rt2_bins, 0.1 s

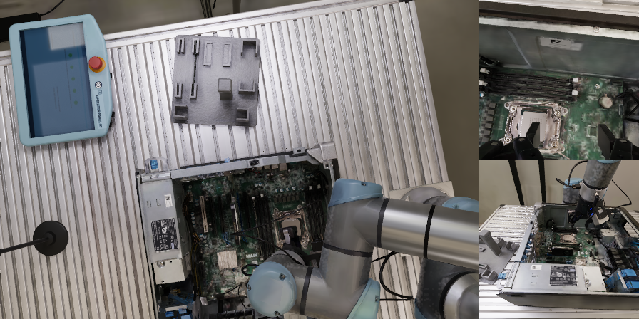R 323 5 111, -27 1 -96, -2 100 2, 63. Camera 424 -163 1088, -1 -6 -100, -98 19 0

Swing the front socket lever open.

0 122 121 117 120 143 135 50
